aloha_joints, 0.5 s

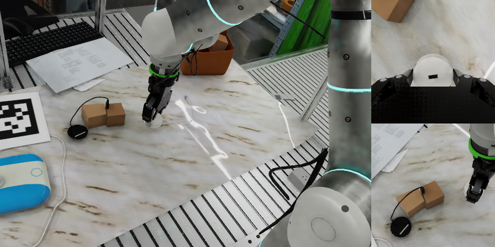R joints 5 -35 1 106 3 45 -25, 579 -38 43, 1 0 -100, 45 -89 0, 59. Camera -33 464 831, 49 -52 -70, -54 -81 23
[0.092, -0.602, 0.012, 1.856, 0.051, 0.777, -0.441, 0.63]

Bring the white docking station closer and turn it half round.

[0.126, -0.552, -0.040, 1.935, 0.141, 0.816, -0.146, 0.21]
